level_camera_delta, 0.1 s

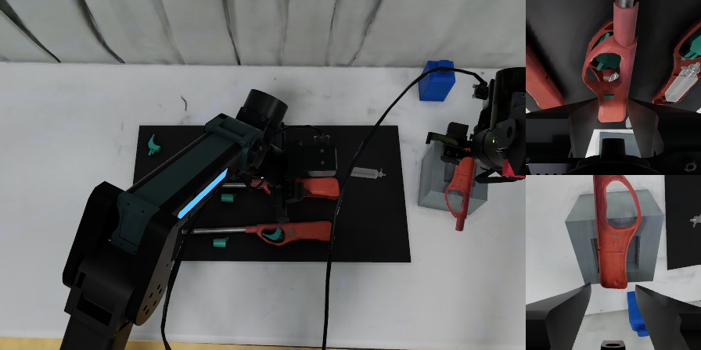R 313 731 317, 9 94 32, -96 0 27, 46. L 54 819 304, 57 82 0, 0 0 100, 29. Camera 853, -2 93 37, 100 2 0

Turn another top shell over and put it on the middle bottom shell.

R500500500500500500501 L500500500500500500490
